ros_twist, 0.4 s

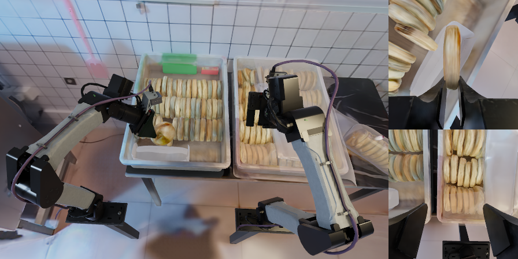R 261 -257 298, 70 0 -72, 0 -100 1, 83. L 250 110 188, 12 -72 -69, -81 -47 35, 16. Camera -159 -44 922, 51 1 -86, 4 -100 2

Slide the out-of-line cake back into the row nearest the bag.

right_twist: {linear: {x: 0.000, y: 0.000, z: 0.000}, angular: {x: 0.00, y: 0.00, z: 0.00}}
right_gripper: {position: 0.084}
left_twist: {linear: {x: 0.025, y: 0.059, z: 0.027}, angular: {x: 0.28, y: -0.01, z: 0.63}}
left_gripper: {position: 0.014}
